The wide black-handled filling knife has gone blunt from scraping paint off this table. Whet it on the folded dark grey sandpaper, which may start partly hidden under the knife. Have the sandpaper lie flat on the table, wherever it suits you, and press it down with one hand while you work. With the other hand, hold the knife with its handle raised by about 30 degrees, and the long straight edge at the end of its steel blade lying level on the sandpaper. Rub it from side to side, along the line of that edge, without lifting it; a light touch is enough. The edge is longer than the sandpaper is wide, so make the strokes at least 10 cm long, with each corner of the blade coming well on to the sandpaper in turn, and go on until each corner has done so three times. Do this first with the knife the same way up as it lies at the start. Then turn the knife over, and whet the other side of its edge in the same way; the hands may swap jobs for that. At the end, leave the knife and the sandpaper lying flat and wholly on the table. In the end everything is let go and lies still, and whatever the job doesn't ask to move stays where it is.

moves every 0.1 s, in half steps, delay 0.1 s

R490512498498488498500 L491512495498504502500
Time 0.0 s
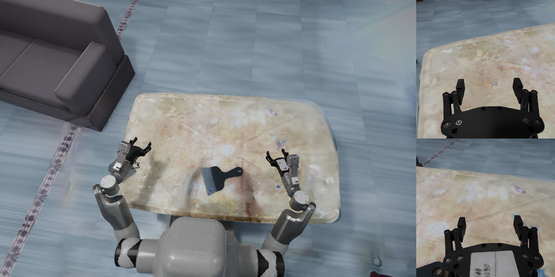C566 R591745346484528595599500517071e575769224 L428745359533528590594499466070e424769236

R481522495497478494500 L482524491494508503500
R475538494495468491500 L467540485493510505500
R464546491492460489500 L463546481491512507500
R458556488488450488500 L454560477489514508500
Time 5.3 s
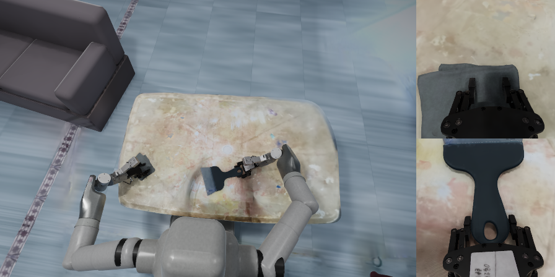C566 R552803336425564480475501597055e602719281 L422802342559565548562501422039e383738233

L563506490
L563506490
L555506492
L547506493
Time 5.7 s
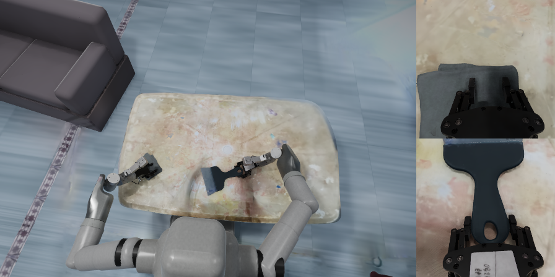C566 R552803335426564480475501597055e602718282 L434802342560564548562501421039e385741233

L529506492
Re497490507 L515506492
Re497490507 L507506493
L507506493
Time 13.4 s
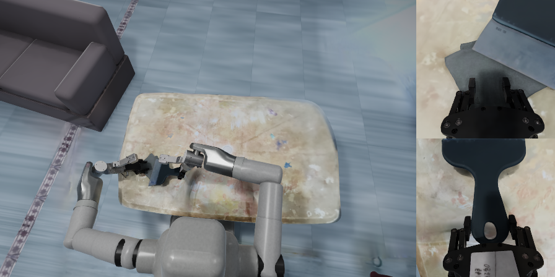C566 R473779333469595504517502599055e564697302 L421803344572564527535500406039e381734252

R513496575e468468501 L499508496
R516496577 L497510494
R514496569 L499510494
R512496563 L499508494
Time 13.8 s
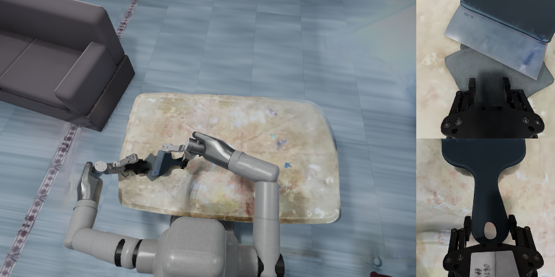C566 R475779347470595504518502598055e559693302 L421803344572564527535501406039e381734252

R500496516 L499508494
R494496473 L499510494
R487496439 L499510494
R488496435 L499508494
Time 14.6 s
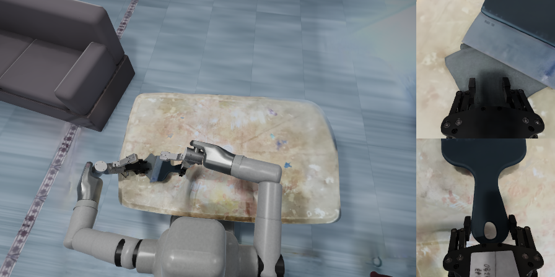C566 R473779332471595506518500598055e564695302 L421803344572564527535501406039e381734252

R486494437 L499508494
R487496443e500488500 L499510494
R497496490e492464499 L497510494
R510496539 L497508494
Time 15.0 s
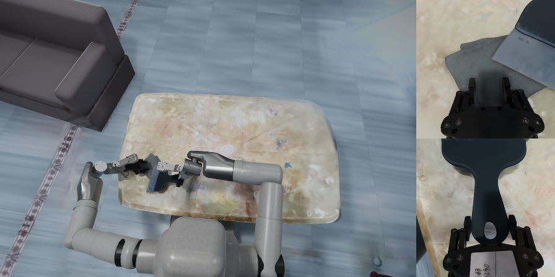C566 R471779320469595504518502598055e565697302 L421803344572564527535501406039e381734252

R514496569502502498500 L499508494
R511496571 L499510494
R512496577 L499510494
R513496575 L499508494
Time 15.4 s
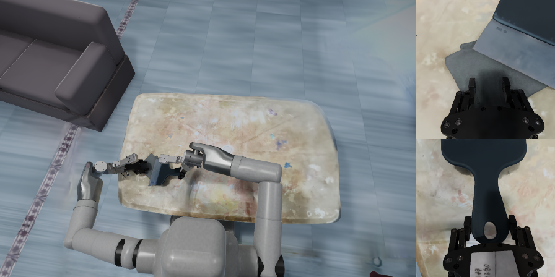C566 R473779333470595503517502598055e562692302 L421803344572564527535501406039e381734252

R513496575 L499508494
R511496575 L499510494
R511496569 L499510494
R509496561 L499508494
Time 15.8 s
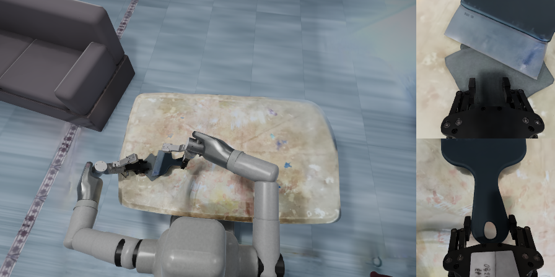C566 R475779345470595503518502598055e558690302 L421803344572564527535501406039e381734252

R502496514 L499508494
R495496470 L499510494
R489496439 L499510494
R486494435e532518499 L499508494
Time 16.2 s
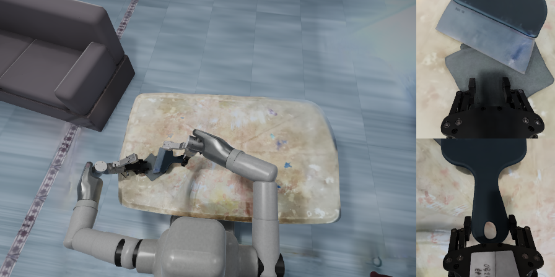C566 R476780346471596505518501598055e558691302 L421803344572564527535501406039e381734252

R486496431e528522500 L499508494
R483496430 L499510494
R485496429 L499510494
R486496431498498500500 L499508494
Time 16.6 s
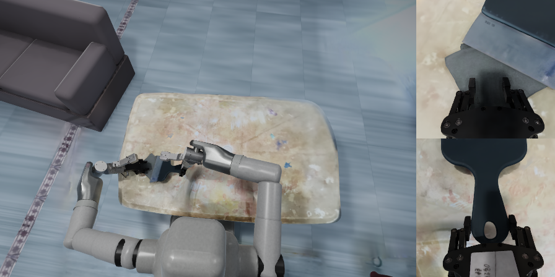C566 R474780332471596505518500598055e563693302 L421803344572564527535501406039e381734252

R488496437e506494499 L499508494
R487496443e502484498 L499510494
R501496496 L499510494
R505496536 L499508494
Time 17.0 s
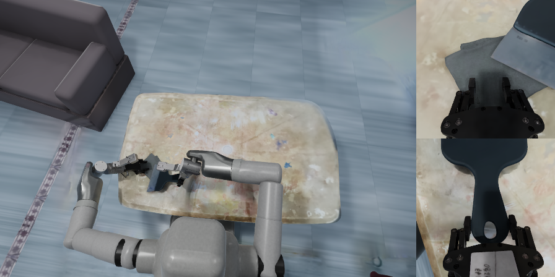C566 R471780320471596503517502599055e563693302 L421803344572564527535501406039e381734252

R510496565 L499508494
R511496571e482472499 L499510494
R513496575e480474499 L499510494
R516496578 L499508494
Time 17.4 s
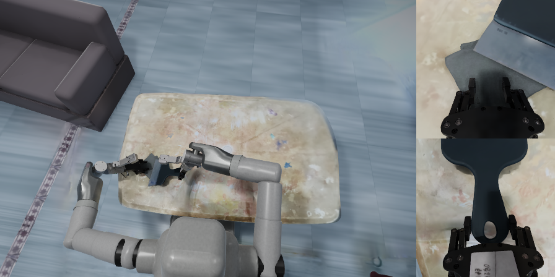C566 R474780333471596503517502599055e561690302 L421803344572564527535501406039e381734252

R511496575 L499508494
R511496573 L499510494
R510496567 L499510494
R509496561 L499508494
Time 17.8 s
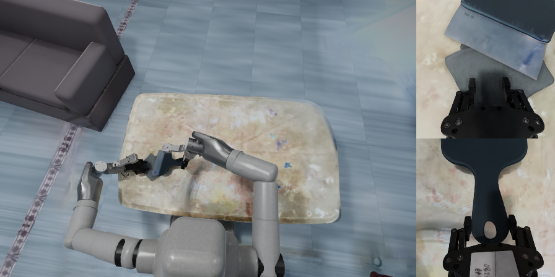C566 R476780345471596503517502599055e557689302 L421803344572564527535501406039e381734252

R500496514e502514502 L499508494
R494498471e525516502 L499510494
R484496438 L499510494
R486496433 L499508494
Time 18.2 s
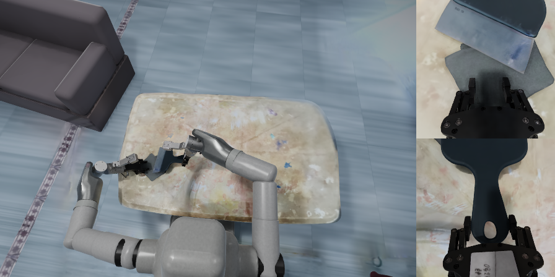C566 R476780344472596505518501598055e558691302 L421803344572564527535501406039e381734252

R486496431 L499508494
R485496429 L499510494
R487496429 L499510494
R487496429498500500500 L499508494
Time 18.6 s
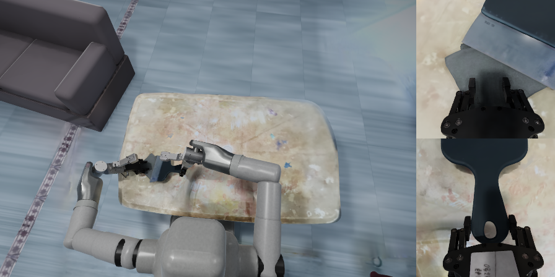C566 R474780330472596504518501598055e562693302 L421803344572564527535501406039e381734252

R486496437e504494499 L499508494
R485496444e500482498 L499510494
R496496474 L499510494
R499496492 L499508494
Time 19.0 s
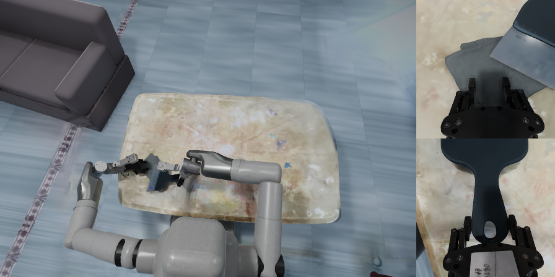C566 R472780320473596504518502598055e563693302 L421803344572564527535501406039e381734252

R498496502 L499508494
R498496502 L499510494
R498496502 L499510494
R498496502 L499508494
R498496502 L499510494
L499510494
L499508494
L499508494
L499510494
L499510494
L499510494
R500500500500500500490 L499510494
L499508494
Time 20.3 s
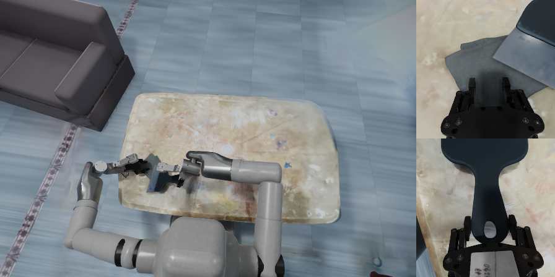C566 R472780320472596504518501598055e563693302 L421803344572564527535501406039e381734252

L499508494
L499510494
L499510494
R509488509508494499490 L499510494
R519474515514488498490 L499510494
R522464523526478496490 L499508494
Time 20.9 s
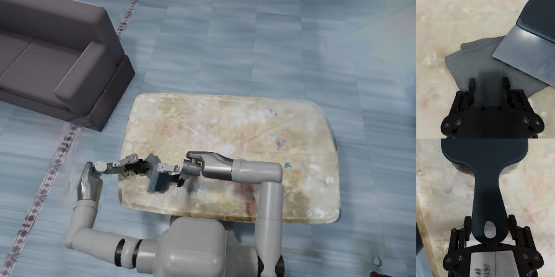C566 R472778321472596506515498599055e564690301 L421803345572564527535501406039e381734252

R520460527535470493490e504424483 L499508494
R521452531545462491490e503412477 L499510494
R524444539555454488490 L499510494
R524444535557452487490 L499510494
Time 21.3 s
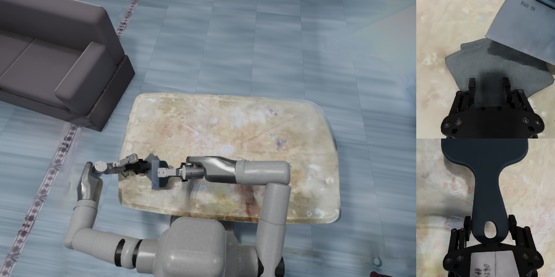C566 R476768327472592527490469595055e566677298 L421803345572564527535501406039e381734252

R520444535557452487490 L499510494
R515448532557454487490 L499510494
R511450533557454487490e518462475 L499508494
R506460527557452487490e517474479 L499508494
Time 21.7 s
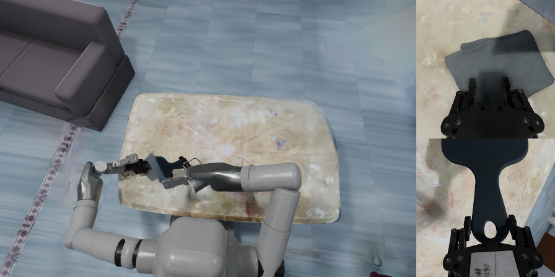C566 R477754336462574555453433558055e568664291 L421803345572564527535501406039e381734252

R504466524555454490490 L499510494
R499476520555454488490 L499510494
R495480521555454488490 L499510494
R490492516554452486490e495506505 L499510494
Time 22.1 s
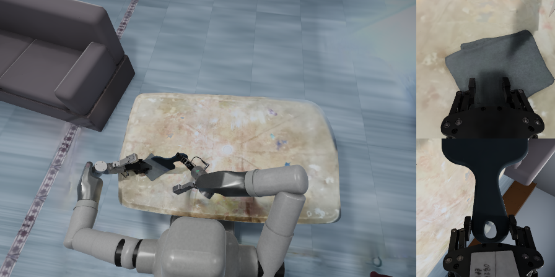C566 R476747340446554565438423512055e569660288 L421803345572564527535501406039e381734252

R488500514556454485490e496522515 L499510494
R488510512553456490490 L499508494
R483518509553454488490 L499508494
R481528509557454487490e477546532 L499510494
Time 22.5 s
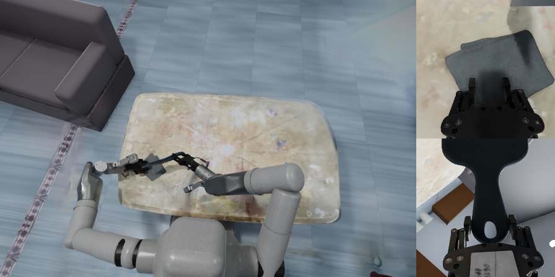C566 R471745342426531560438434458055e567663291 L421803345572564527535501406039e381734252

R477534508557454487490e510578539 L499510494
R479546507553456490490 L499510492
R479546511553458492490 L499510492
R483550509547462493490 L499508494
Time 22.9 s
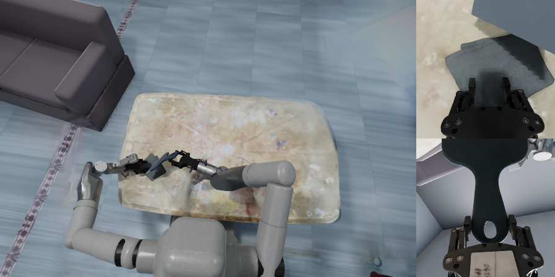C566 R465751341409516539458467415055e566675297 L421803345572564527535501406039e381734252

R485548506543466493490e499578518 L499508494
R484546502536472495490 L499510492
R484538502528478496490 L499510492
R502532498512488486490 L499510494
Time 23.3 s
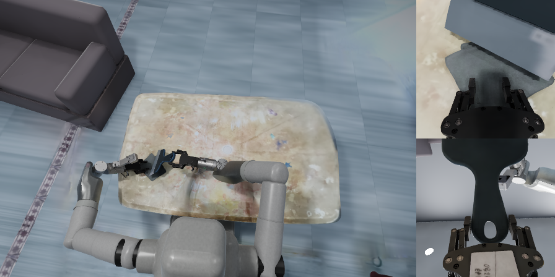C566 R461760342403512520480497402055e566688301 L421803345572564527535501406039e381734252

R522526501499498478490e529490494 L499508494
R533520501496500474490e539474490 L499508492
R537520502496502472490 L499510492
R535522501497500468490 L499510494
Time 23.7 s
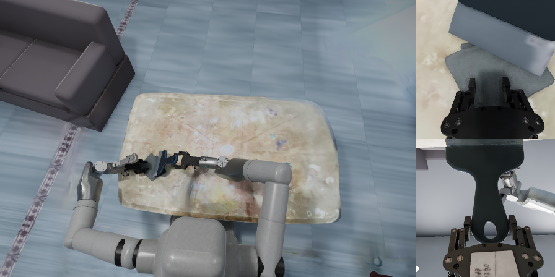C566 R465766341405528516483500401055e569687300 L421803345572564527535501406039e381734252

R536526501497500466490e523472488 L499510494
R535528501495500468490e527484490 L499510492
R531524503494502473490 L499508492
R524526514495500470490 L499508494
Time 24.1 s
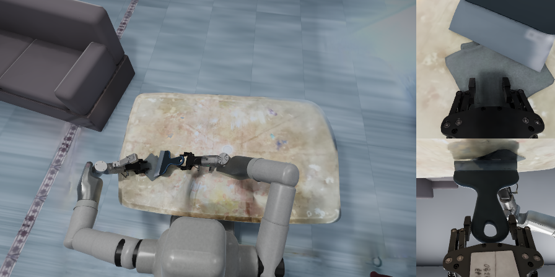C566 R473772342416552515482500402055e572681298 L421803345572564527535501406039e381734252

R520530523497500468490e492498501 L499510494
R516530528497500470490e497512505 L499510492
R508524527496502476490 L499510492
R505522521499502480490 L499510494
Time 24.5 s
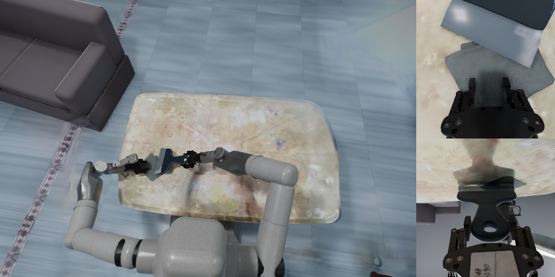C566 R477778346429569513482501402055e570680298 L421803345572564527535501406039e381734252

R502518516500500484490e495518507 L499508494
R503510510498500490490e507520505 L499510492
R499502504 L499510492
L499508494
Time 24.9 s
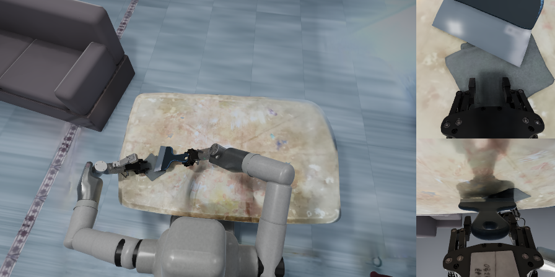C566 R477780348435575513482501402055e568682299 L421803345572564527535501406039e381734252

L499508494
L499510492
L499510492
L499510492
L499510492
L499508494
L499508494
L499510492
L499510492
L499510492
R499502504502500500507 L499510492
R495502507 L499508494
R491502483 L499508494
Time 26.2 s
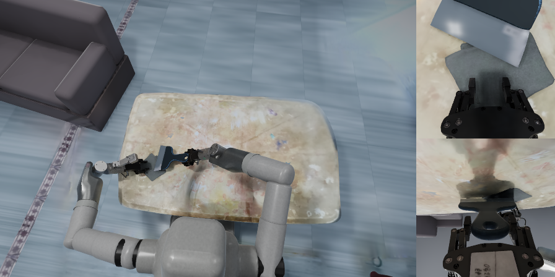C566 R477780349434574514482502402055e569683299 L421803345572564527535501406039e381734252

R487500457e532516497 L499510492
R486498435e543518493 L499510492
R485496429 L499510492
R485496425 L499508492
